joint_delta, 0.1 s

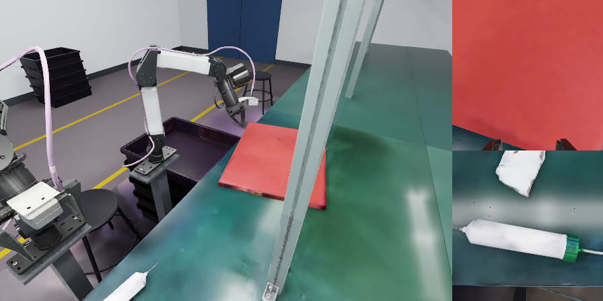R joints -12 75 90 -79 -6 -11, 276 -271 304, 46 1 -89, 1 -100 -1, 90. L joints 43 90 78 -56 18 1, 298 441 195, 47 2 -88, 56 -78 28, 23. Camera 673 -362 678, -40 72 -57, 87 49 1

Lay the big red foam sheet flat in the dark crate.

L542568516549532436490
